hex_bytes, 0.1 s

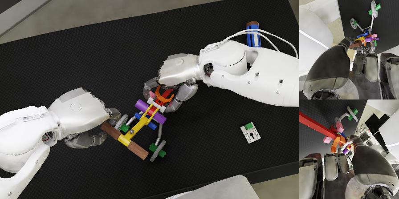R 29 777 200, -33 83 -45, 82 1 -57, 51, tips -49 -68 199, -47 -132 200, -20 -77 100, 0 -78 94, 18 -84 82. L -95 662 105, 27 96 -8, 50 -7 87, 16, tips -41 84 191, -41 109 192, -22 77 101, -3 78 96, 16 84 85. Camera 940, 0 97 26, 100 0 0

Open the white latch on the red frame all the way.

7E47FD801800800800ED0800800800800800800800800800800800800800800800800800800800800800FFF800800800800800800800800800800800800800800800
